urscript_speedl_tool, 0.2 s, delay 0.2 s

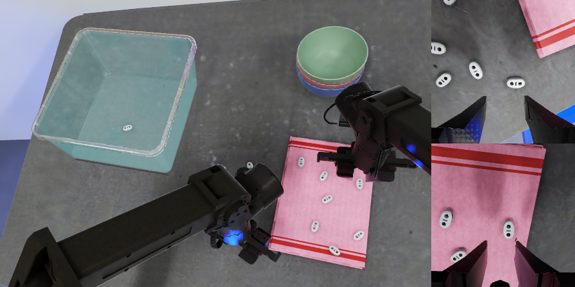R 162 795 334, -4 100 0, 99 4 -16, 25. L -77 784 214, -1 100 1, 79 1 -61, 35. Camera 844, -13 87 48, 99 15 0

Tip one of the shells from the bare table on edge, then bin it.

speedl(in_tool([0.001, -0.001, -0.001, 0.03, 0.00, 0.00]), a=5) # right
rq_move(178) # right
speedl(in_tool([0.004, 0.001, 0.004, 0.00, 0.00, 0.00]), a=5) # left
rq_move(149) # left
